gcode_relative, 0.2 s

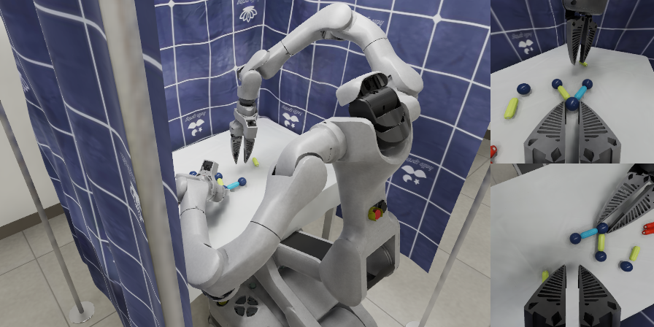R 482 -13 71, 6 8 -100, 41 91 10, 30. L 420 127 26, 41 -67 -62, -85 -52 0, 32. Camera -465 763 889, 63 -53 -56, -65 -76 0

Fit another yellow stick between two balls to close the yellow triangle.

T1 G91 G1 X4.1 Y-20.6 Z-1.8 A-0.8 B0.5 C0.0 S30.7
T2 G91 G1 X0.0 Y0.0 Z0.0 A0.0 B0.0 C0.0 S23.8
